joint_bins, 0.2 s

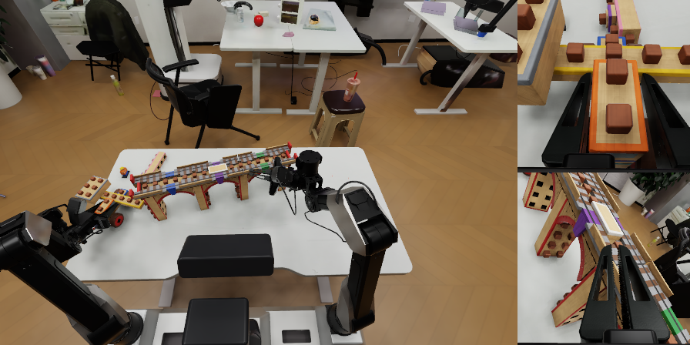R joints 19 111 -56 -46 54 -41, 375 -61 227, 28 96 -5, 80 -20 56, 5. L joints 40 116 -26 -60 -52 25, 367 456 76, 92 -29 -27, -29 -96 1, 39. Camera -86 -54 804, 62 -4 -78, -4 -100 1

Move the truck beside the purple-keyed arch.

128 128 128 128 128 128 13 128 128 128 129 128 128 0
